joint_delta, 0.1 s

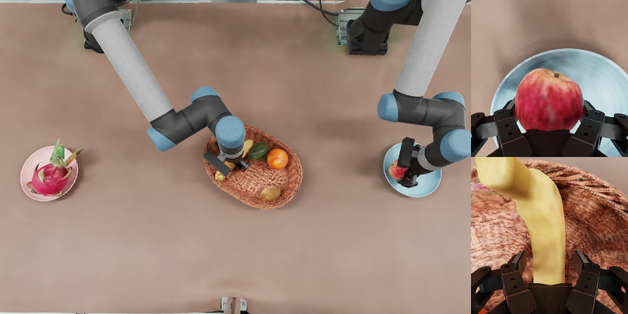R joints -145 -45 76 -121 -90 75, 529 6 43, 0 0 -100, -65 -76 0, 60. L joints -187 -64 114 -139 -90 102, 550 594 38, 0 0 -100, -95 32 0, 67. Camera 824 33 1084, -29 -1 -96, -3 100 -1

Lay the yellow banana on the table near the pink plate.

R500500496503500500460 L500500500501500500518
